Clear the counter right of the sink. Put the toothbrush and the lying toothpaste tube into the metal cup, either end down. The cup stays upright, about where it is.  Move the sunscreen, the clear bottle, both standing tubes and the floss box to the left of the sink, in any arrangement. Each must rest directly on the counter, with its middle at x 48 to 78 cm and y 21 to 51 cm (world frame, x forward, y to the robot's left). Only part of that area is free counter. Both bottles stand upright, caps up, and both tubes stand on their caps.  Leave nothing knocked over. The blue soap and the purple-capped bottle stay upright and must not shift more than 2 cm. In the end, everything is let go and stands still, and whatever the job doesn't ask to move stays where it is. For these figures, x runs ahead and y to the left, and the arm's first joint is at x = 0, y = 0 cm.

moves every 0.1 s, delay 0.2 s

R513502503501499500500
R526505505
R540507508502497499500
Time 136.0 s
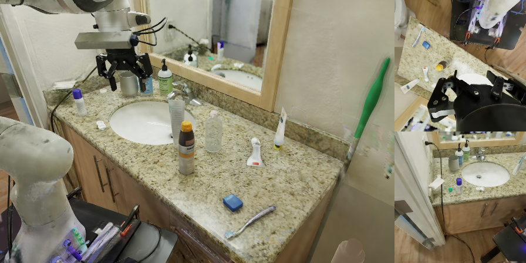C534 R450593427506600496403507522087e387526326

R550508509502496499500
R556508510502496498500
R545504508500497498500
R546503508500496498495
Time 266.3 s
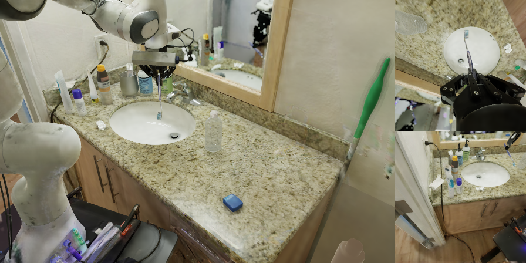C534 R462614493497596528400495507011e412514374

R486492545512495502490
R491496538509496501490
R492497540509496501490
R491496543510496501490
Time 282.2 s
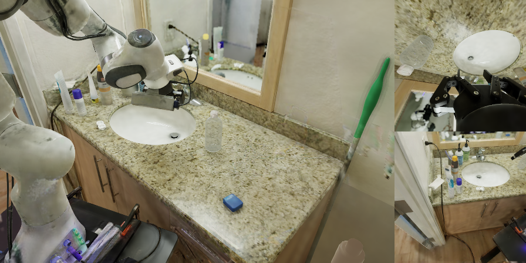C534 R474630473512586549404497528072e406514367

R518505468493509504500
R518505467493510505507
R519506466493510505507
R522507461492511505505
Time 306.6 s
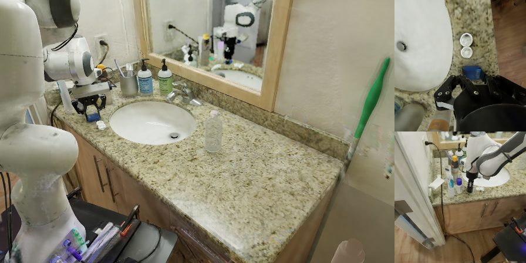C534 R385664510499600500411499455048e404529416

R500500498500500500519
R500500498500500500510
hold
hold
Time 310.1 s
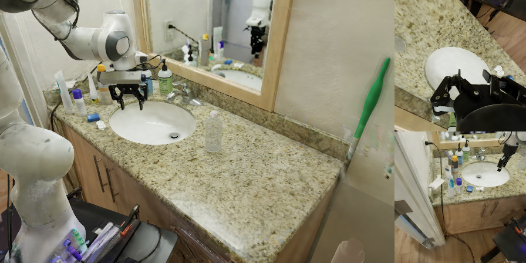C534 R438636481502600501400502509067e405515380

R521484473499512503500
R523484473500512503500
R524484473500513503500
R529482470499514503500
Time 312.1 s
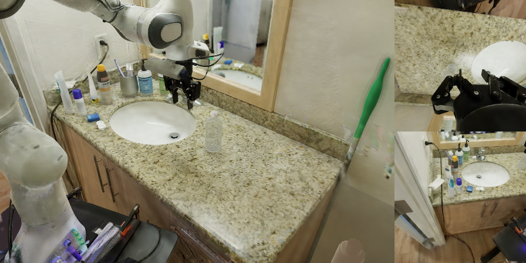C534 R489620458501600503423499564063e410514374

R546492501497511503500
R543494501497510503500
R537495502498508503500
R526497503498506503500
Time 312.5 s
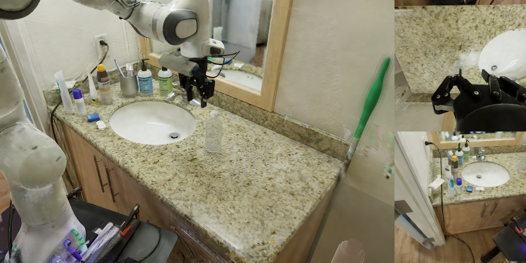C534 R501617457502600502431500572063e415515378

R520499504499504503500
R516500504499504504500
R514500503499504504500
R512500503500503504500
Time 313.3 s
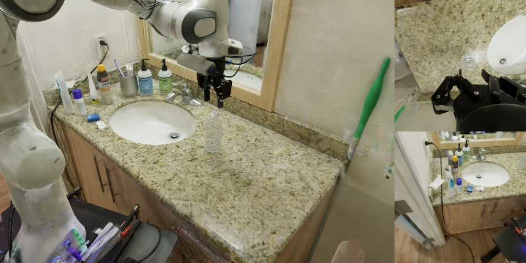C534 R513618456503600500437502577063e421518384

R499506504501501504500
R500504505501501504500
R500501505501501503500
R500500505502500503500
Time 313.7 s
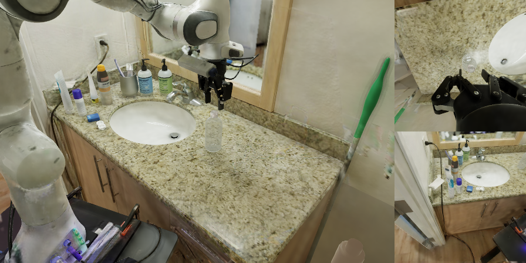C534 R513620456502600499437502578063e422518385

R500499505502500503500
R500499505502500503500
R500499505502500503500
R500499505502500503500
R500499505502500503500
R500499504501500503500
R500499503
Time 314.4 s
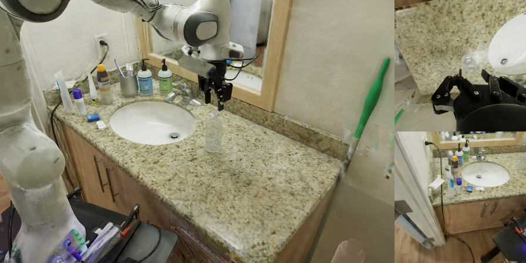C534 R513620457502600500438501578063e422518386

R499500502
R498500501
R497499501
R497499500
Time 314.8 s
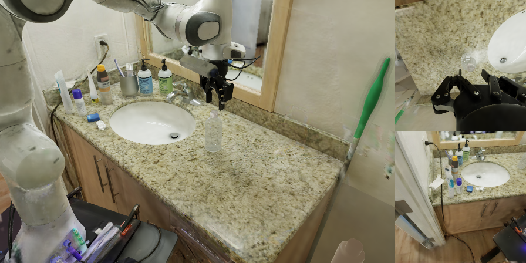C534 R514620457501600501439500579063e423518386

R496499500
R496499500
R496499500
R496499500
R496499500
R497499500
hold
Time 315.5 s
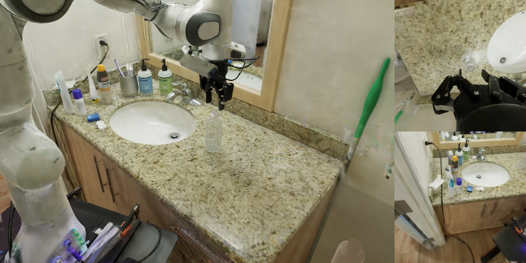C534 R513620457500600500438500579063e423519386

hold
hold
hold
R501510500
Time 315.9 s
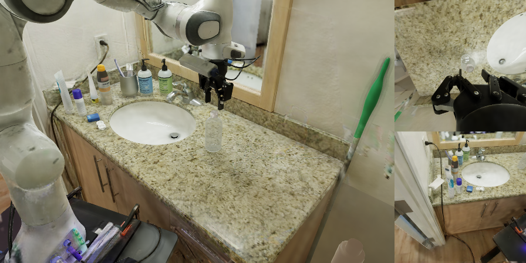C534 R513620457499600500437499578063e423519387

R501519501
R501525501
R501529501
R501525501
R501520500
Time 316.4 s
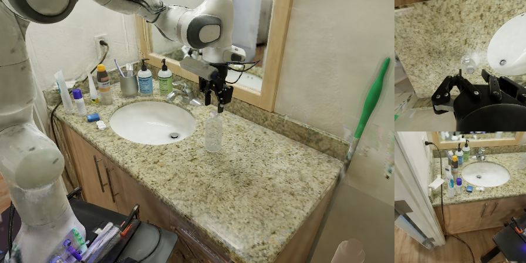C534 R513625457498600499437499578063e424519388

R500512500502500498460
R500506500502500498460
R499503500502500498460
R499502500502500498460
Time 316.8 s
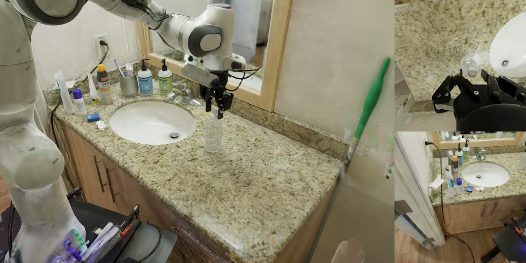C534 R513629458498600499437500578049e426520390

R499502500502500498461
R499502500502500498471
R499502499502500498472
R498502498501500498472
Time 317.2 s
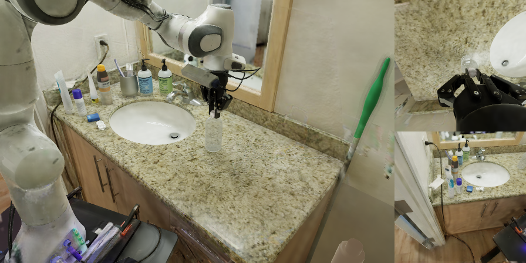C534 R514629458498600499437499578028e426520390

R497502498501500499472
R497502498
R497502498
R497502498
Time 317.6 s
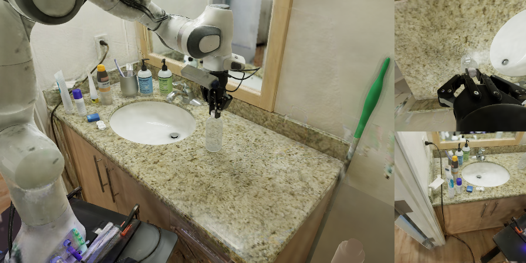C534 R514629458499600500437499578028e426520389

R497502498
R497496498
R497489498
R498479498
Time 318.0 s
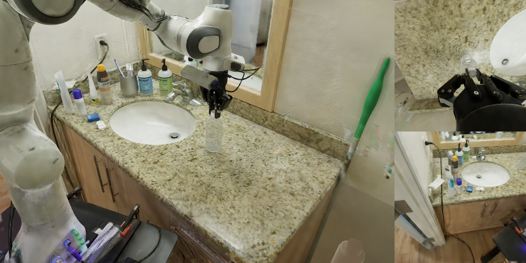C534 R514629458500600501437499578028e425520389

R498470499
R498465498
R499463499
R500470499
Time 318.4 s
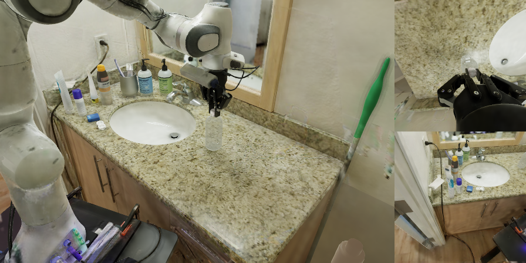C534 R513627458500600502437499578028e424519388

R501479499
R502486499
R502490500
R502490500
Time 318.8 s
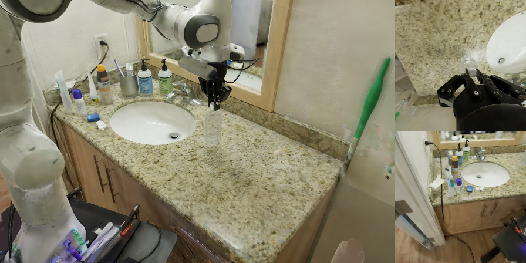C534 R512621458500600503437498578028e422518386

R502490500
R503490500
R503490500
R503490500
R503490500
R503490500
R503491500
R503494500
R503498500
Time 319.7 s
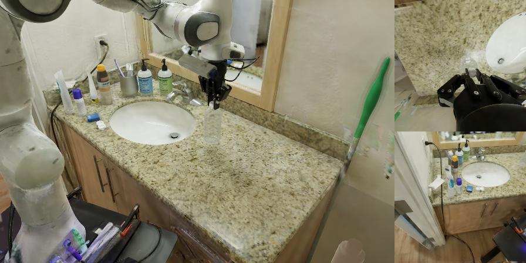C534 R512619458499600502437498578028e422518386

R502500499
R502501499
R502501499
R503501499
R503501499
R503501499
R503501499
R503501499
R503501499
R503501500
R502501500
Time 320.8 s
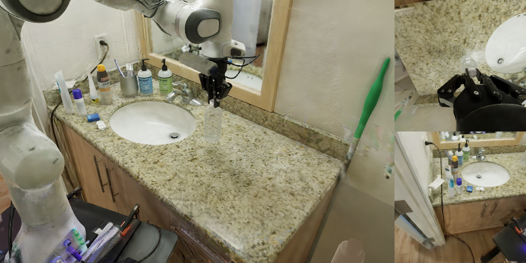C534 R513618458499600502437498578028e422518386

hold
hold
hold
hold
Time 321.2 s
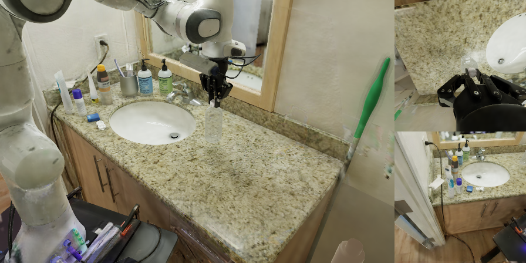C534 R513618458499600501437499578028e422518386

R488500506500500500490
R476500513500499500490
R464499520500496500490
R456499522500495500490
R451499521500494500490
R460498511500495499490
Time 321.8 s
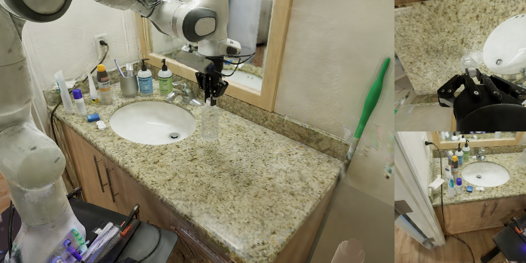C534 R507619464499600500435499576028e421518387

R460497509501495499490
R458497509501495499490
R454497512501494500490
R460498509501495499490
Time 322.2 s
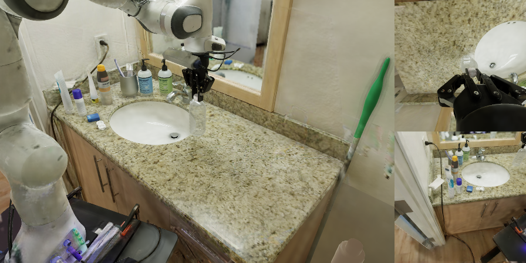C534 R496618470499600499430500572028e419518387

R459498510501494499490
R458498511502494499490
R454498513502493499490
R461499510502494499490
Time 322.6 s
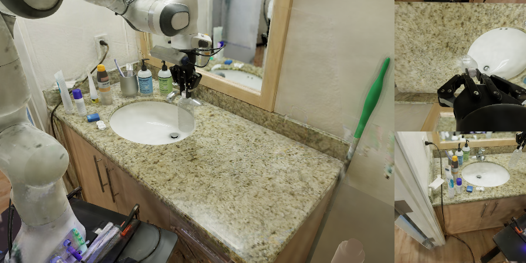C534 R485618476499600499426500567028e416517386

R460499511502494499490
R460499512502494499490
R457499514502493499490
R463499511502494499490
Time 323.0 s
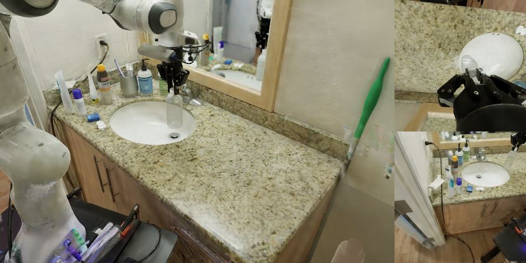C534 R474618482499600499422500562028e413516386

R462499512502494499490
R461499512502493499490
R458499514502493499490
R464499511502494499490
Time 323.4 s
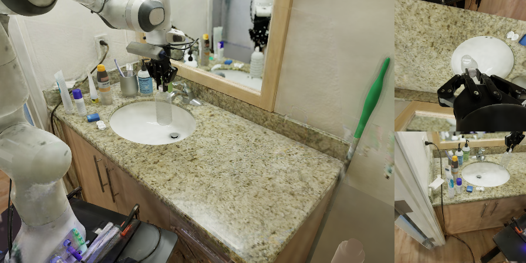C534 R465618487499600499418500557028e412516386

R463499512502494499490
R463499514502493499490
R459499517502493499490
R466499514502494499490
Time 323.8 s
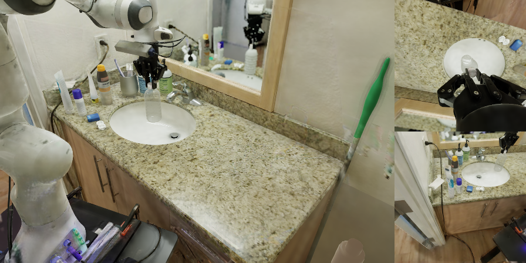C534 R452618493499600499413500550028e410516387

R466499517502494499490
R466498519502493499490
R463499523502493500490
R469500520502494500490
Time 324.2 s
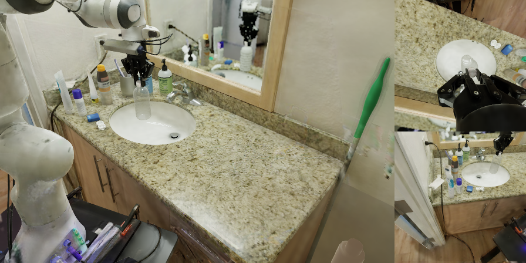C534 R442617497499600499410500544028e408516388

R467501522501494500490
R466502523501493500490
R462501525501493500490
R468501521500494500490
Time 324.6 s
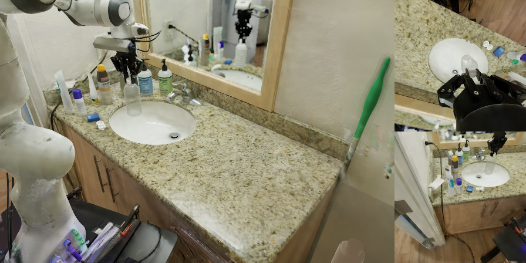C534 R431617503499600500407499537028e407517391

R467501522500494500490
R465501522500494500490
R461500524500493500490
R467500520500494500490
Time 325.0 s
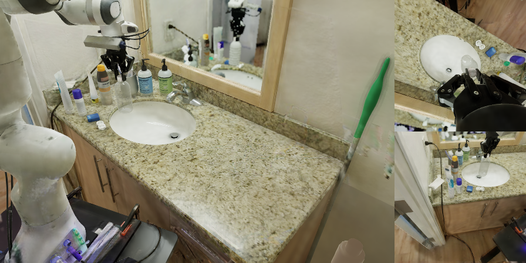C534 R420617509499600500405499531028e406518394

R466500521500494500490
R465500522500494500490
R461500524500493500490
R467501520500494500490
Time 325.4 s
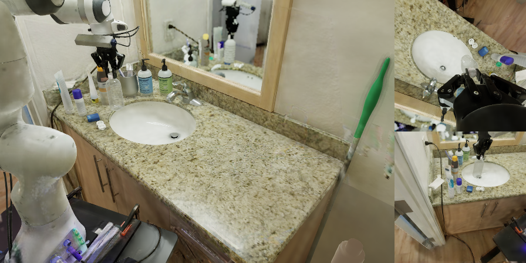C534 R410617515499600501403499524028e406520399

R466502521499495500490
R465503522499494500490
R461503525500494500490
R470503520500495500490
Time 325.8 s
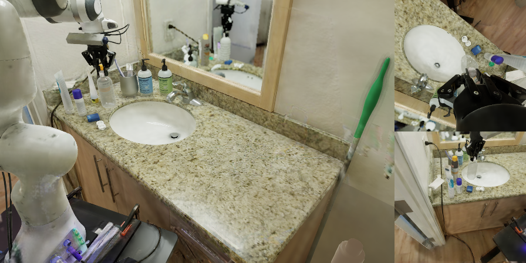C534 R399617521500600500402500518028e404522404

R471508519500496500490
R474512517500497501490
R475514516500497501490
R481511513
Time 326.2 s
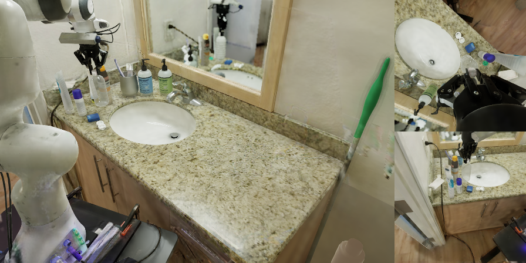C534 R390619526500600500401500513028e403525409

R487513510
R492514507
R495514506
R495514506
